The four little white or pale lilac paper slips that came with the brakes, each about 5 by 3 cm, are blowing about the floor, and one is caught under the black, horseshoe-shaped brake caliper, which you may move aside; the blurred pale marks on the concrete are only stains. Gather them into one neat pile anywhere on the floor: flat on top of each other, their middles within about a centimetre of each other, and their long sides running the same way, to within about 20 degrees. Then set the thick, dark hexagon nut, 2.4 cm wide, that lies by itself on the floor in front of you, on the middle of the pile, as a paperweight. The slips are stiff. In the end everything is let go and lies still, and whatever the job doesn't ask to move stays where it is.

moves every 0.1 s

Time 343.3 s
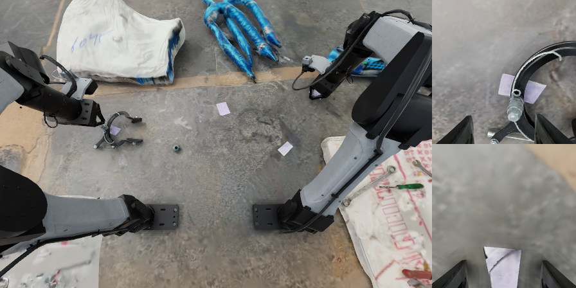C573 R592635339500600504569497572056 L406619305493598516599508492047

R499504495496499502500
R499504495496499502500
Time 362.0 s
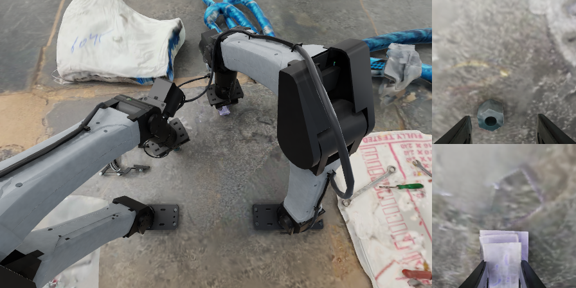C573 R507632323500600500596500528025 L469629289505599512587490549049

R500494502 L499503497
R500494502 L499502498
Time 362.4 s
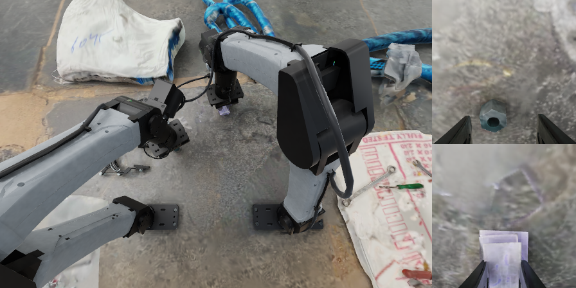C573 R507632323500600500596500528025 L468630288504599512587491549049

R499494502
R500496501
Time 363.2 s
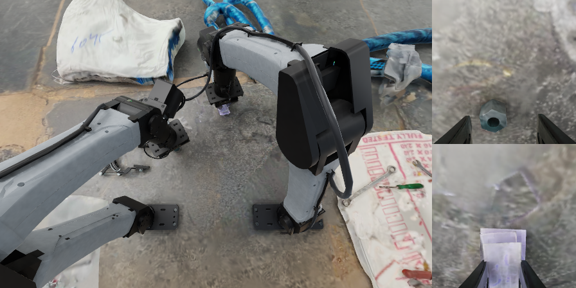C573 R507630323502600501596498529027 L468630288504599512587491548049

R500505499499500500518 L499506498496495501500
R500500499500500500513 L498511496494493502500
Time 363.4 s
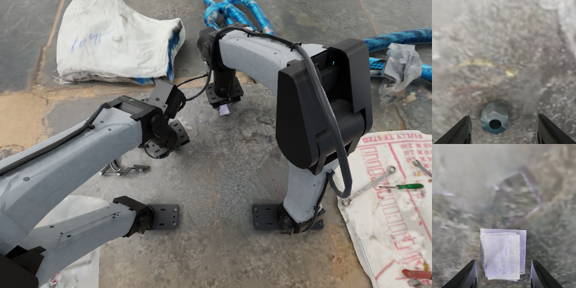C573 R507631323502600500596498529042 L468631288503600509586493550049

R500494499502500501500 L498513495493492503500
R502476500506501503500 L498511495494494503493
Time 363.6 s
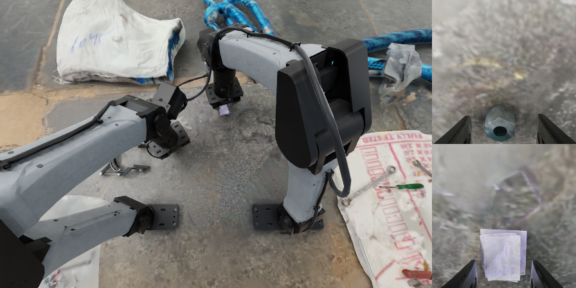C573 R507631323502600500596498529042 L467634287501600505585496553048

R504460499510502505500 L499509496495495502493
R521449494512507506500 L500505498497497501480
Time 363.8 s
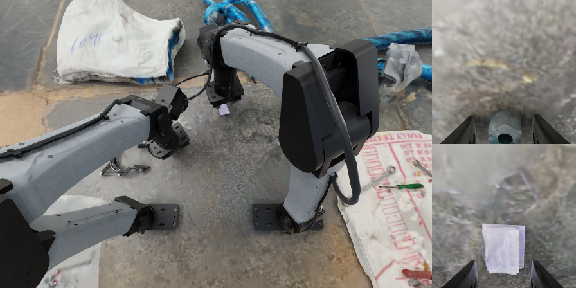C573 R507628323501600502596498529042 L467635286500600503584499554043

R538447489512512505500 L500502499499498501483
R559464483507518503500 L501501499499498500477
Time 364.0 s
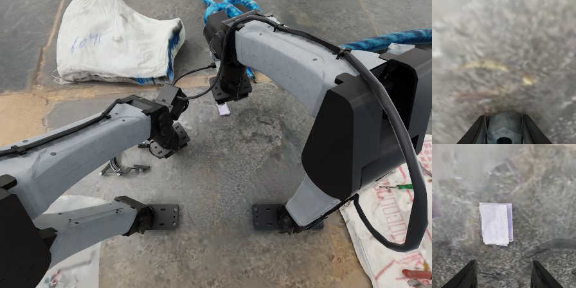C573 R510619321498600509596500527042 L467636286500600502584499554027

R574482481502524501500 L500501498499498501485
R580496477499526500500 L500496498501498500480
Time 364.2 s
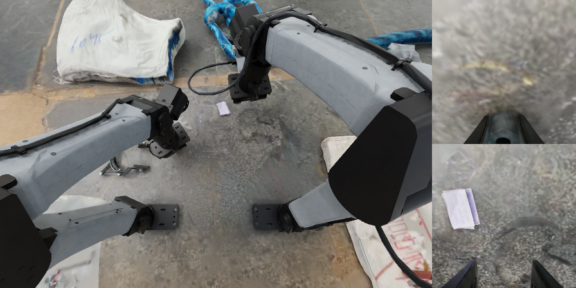C573 R525615318499599511599500512042 L467636286500600502584499554020

R579499475498526500500 L500491499504498499480
R571497477500523501500 L501477501510499496480
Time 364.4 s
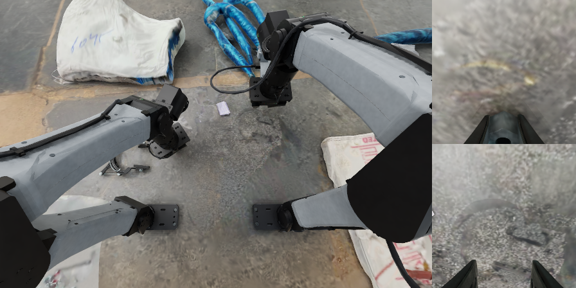C573 R539615314501600509600499498042 L467635286500600504584498555020

R566495479501521502500 L504462503515499494490
R545496484502515502500 L517463516508502497490
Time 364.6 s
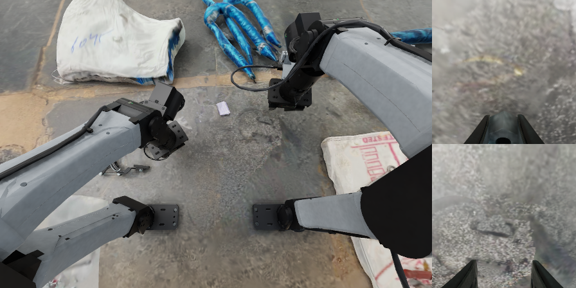C573 R550615312502600509599499485042 L468629287504599512584490554020

R527498487502509502500 L528473524496505501490
R509499492502503502500 L544486540487508505490
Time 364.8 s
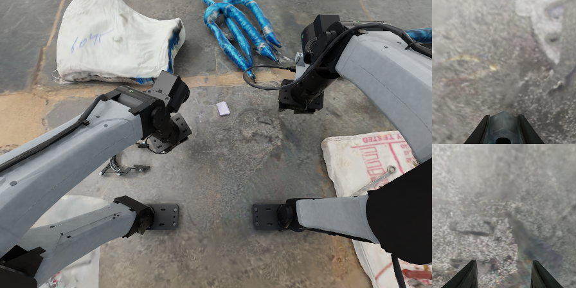C573 R555615310503600508598499480042 L473626293503599510586493551020

R501498494 L552494547486509506490
R499498497502500502500 L555494547489511504490
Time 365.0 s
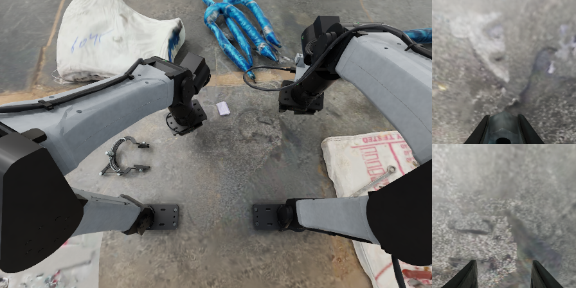C573 R555615310503600508598499480042 L482627302500600503589499546020

R498497497502500502500 L555492545493511502490
R499497497502500502500 L553493542498511499490
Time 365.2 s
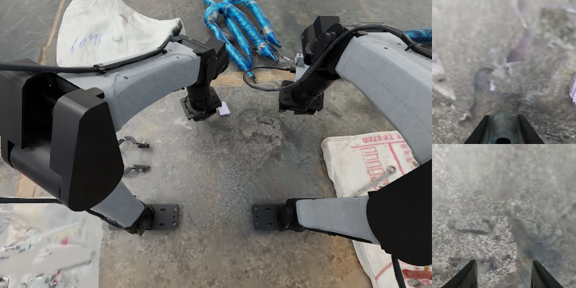C573 R555615310503600508598499480042 L492626312499600502591500541020

R499497497502500502500 L552494539501512497490
R499498497 L540496527501510497490
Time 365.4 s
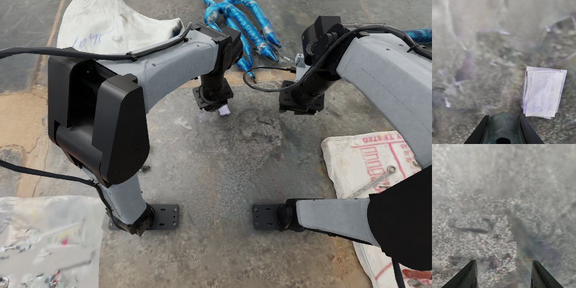C573 R555614309502600509598499481042 L500626320501600504593498536020

R499499498 L530498519500508497490
L516503506497505499490
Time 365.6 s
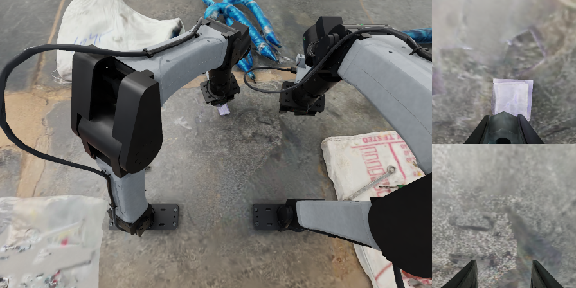C573 R555614309502600509598500481042 L504626323502600506594496533020

L508508500496503500490
L505509496495502501490
